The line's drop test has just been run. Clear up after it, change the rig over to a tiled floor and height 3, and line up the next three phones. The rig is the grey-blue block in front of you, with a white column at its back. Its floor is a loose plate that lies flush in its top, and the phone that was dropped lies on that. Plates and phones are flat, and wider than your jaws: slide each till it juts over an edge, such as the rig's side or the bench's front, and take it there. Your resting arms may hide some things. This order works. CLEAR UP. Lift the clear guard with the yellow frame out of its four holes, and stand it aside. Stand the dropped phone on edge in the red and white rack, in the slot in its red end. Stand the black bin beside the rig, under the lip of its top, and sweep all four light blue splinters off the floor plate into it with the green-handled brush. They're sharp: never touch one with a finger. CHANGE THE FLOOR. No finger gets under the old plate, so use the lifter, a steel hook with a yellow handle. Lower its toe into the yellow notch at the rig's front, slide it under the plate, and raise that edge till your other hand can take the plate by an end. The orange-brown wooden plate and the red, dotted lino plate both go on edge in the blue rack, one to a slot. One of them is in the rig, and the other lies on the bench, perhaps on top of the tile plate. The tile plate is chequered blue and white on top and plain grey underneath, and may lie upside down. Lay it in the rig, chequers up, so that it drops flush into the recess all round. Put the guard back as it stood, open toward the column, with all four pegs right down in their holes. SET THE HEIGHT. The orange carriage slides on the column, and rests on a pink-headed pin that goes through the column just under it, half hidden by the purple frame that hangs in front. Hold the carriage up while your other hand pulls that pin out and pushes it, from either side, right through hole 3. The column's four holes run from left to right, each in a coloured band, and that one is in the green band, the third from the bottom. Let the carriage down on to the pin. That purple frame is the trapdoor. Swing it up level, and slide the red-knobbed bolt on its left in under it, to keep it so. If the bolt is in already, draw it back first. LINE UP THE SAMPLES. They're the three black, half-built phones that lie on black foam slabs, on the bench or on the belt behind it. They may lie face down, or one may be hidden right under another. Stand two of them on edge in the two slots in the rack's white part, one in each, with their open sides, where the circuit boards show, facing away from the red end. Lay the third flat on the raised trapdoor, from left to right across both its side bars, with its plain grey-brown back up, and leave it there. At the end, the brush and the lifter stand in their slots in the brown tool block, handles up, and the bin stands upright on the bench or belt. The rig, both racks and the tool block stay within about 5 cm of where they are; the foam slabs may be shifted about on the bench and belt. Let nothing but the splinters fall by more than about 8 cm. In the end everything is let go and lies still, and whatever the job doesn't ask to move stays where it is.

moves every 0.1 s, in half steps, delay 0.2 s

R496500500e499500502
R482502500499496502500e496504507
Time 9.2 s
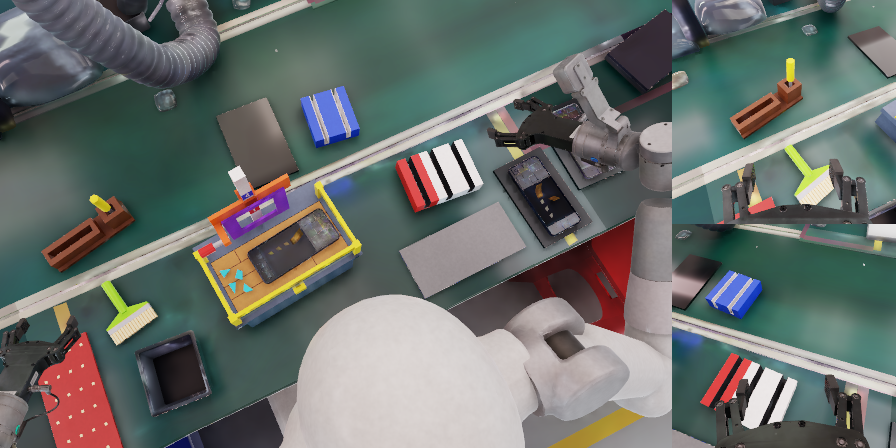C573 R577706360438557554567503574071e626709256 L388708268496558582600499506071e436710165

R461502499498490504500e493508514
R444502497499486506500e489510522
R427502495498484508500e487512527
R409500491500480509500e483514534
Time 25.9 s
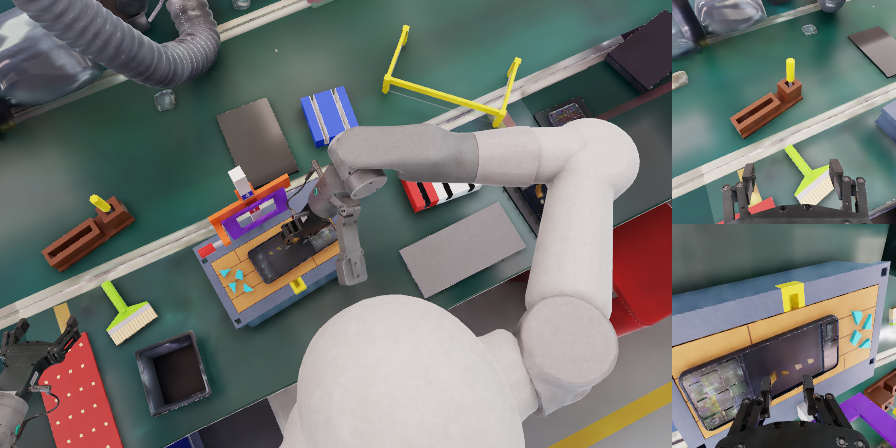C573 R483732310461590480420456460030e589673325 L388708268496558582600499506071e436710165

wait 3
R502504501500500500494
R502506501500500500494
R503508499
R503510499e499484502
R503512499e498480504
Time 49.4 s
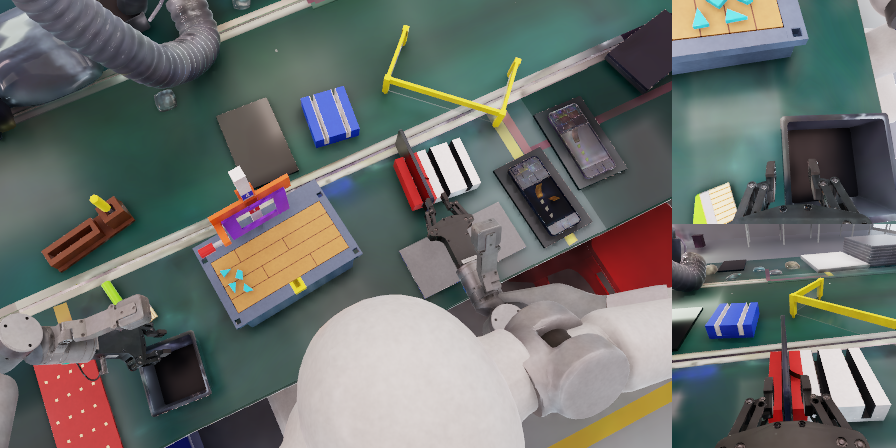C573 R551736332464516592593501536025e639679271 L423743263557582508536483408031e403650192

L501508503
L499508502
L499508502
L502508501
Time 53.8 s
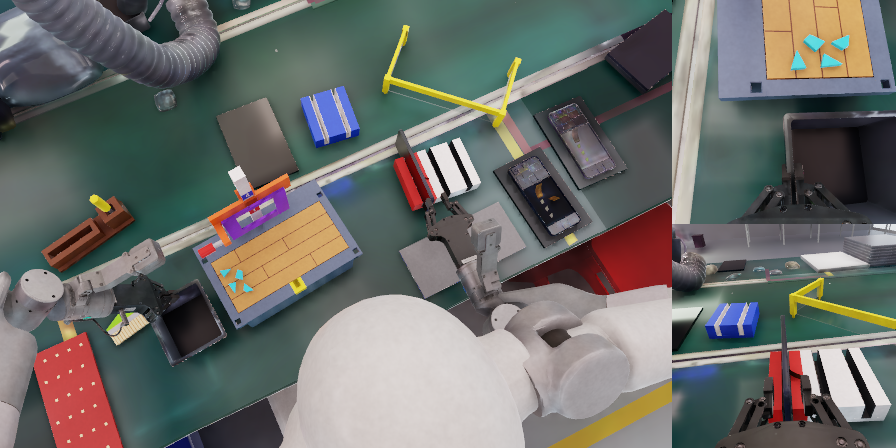C573 R551736332464516592593501536025e639679271 L427744285554582518551485415003e401652204

hold
hold
hold
L500506504499500497498e499502511
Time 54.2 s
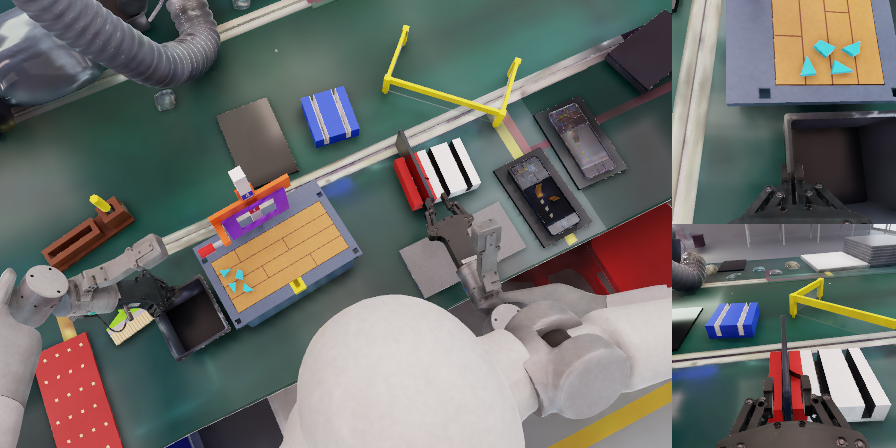C573 R551736332464516592593501536025e639679271 L427745287554582518552484416003e401654206

L499520515498500495498e499506529
L500524518e499508535
L502516510e499504520
L501504503
hold
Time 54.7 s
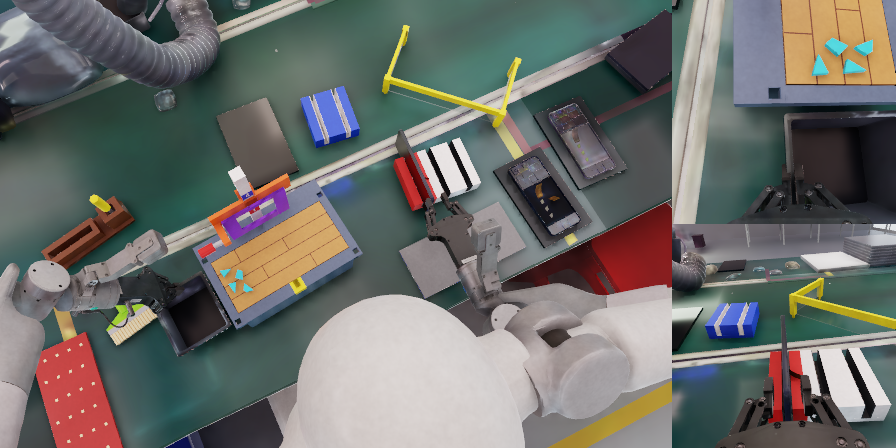C573 R551736332464516592593501536025e639679271 L427748289556581517552482416003e401655210

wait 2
L503500504
L506500505
L507500504
L507500504
L509500504
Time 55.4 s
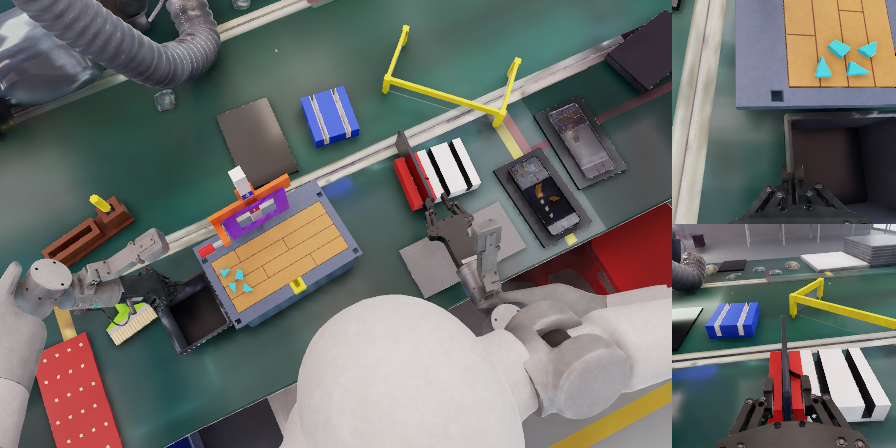C573 R551736332464516592593501536025e639679271 L428748289556581518552482416003e401655210

L509500504
L509500504
L509500504
L508500502
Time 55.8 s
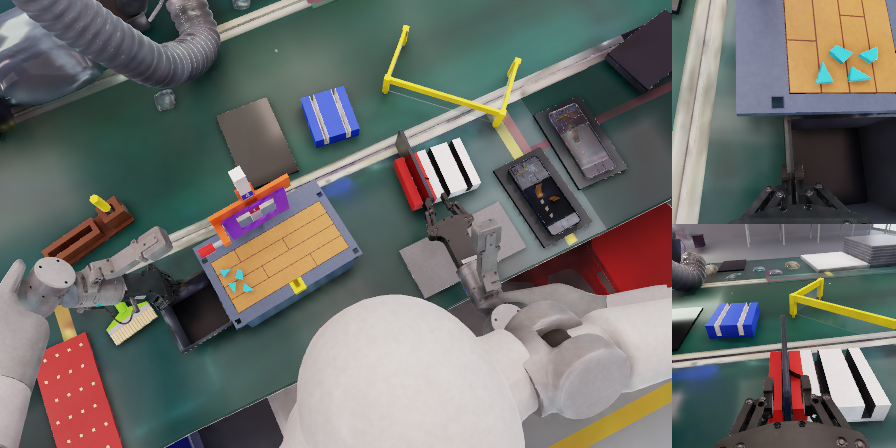C573 R551736332464516592593501536025e639679271 L429748290556581518552482416003e401655211

L504500500
hold
hold
hold
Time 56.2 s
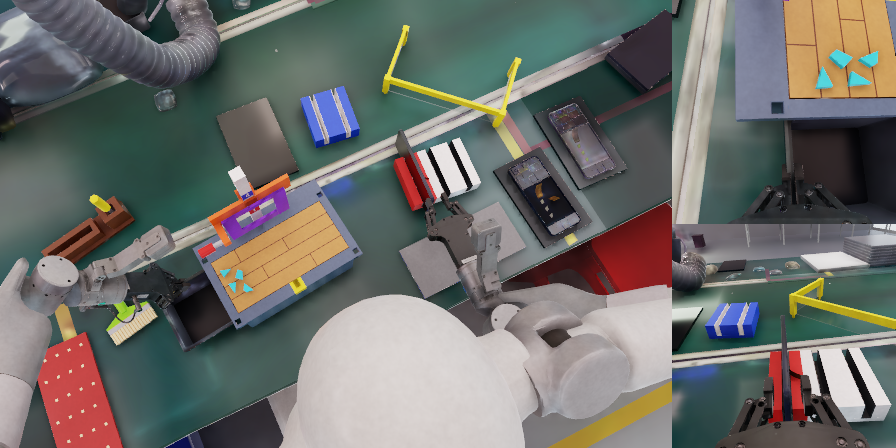C573 R551736332464516592593501536025e639679271 L430748291556581518552482416003e401655211

L502500501500500500538
L502500501501500498538
L500500500500500500530
L500500500500500500511
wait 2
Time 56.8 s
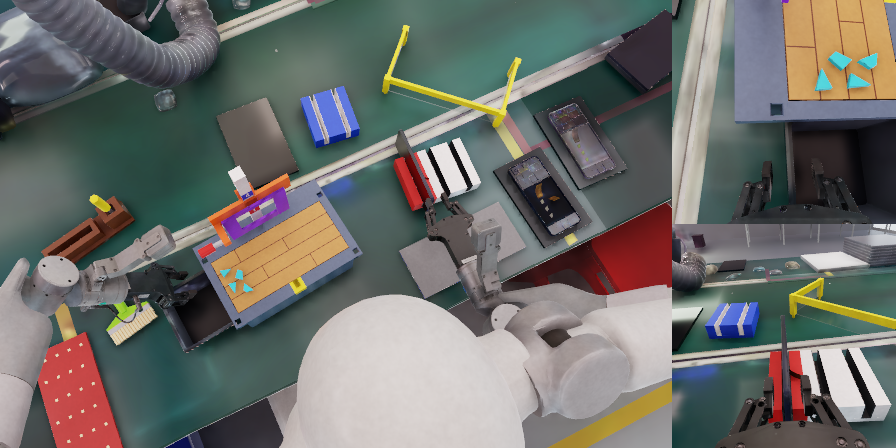C573 R551736332464516592593501536025e639679271 L430748291557581518552482416038e401655211

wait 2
L494462499
L488424497
L477434502499484502500
L472464502498468504500
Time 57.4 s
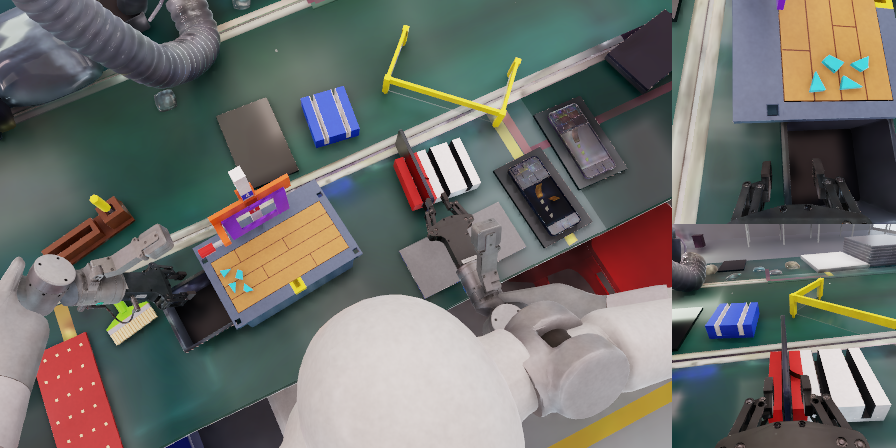C573 R551736332464516592593501536025e639679271 L430744290557580517551481416039e401654209

L474480498497462501500
L474480498497464501500
L474482498496464503500
L474480498498462504500e506520447
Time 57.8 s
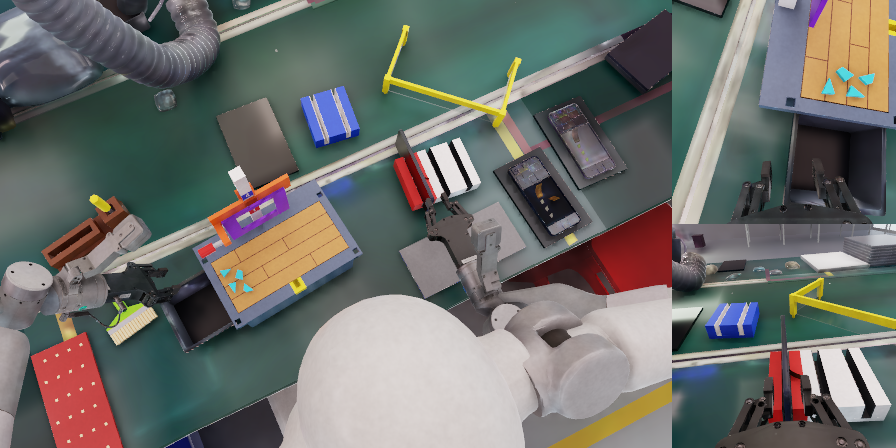C573 R551736332464516592593501536025e639679271 L424736290551582527568481430039e401653200

L474480498499464502500e508522448
L476478499499464502500
L475482497497464501500
L476478499497464501500
